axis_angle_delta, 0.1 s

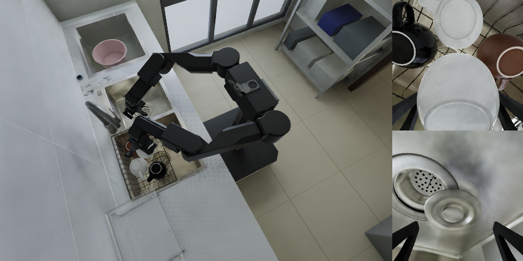R 662 -388 44, 10 -16 -98, 87 49 1, 99. L 673 -42 231, 8 6 -100, 51 -86 -1, 94. Base. Camera 563 362 1221, -17 -35 -92, -90 44 0

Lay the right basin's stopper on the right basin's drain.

right position: 0.0 0.0 -0.2; rotation: -0.01 0.99 -0.11 0.1
left position: -0.1 0.7 2.4; rotation: -0.09 0.61 -0.79 1.5; gripper: 5.2
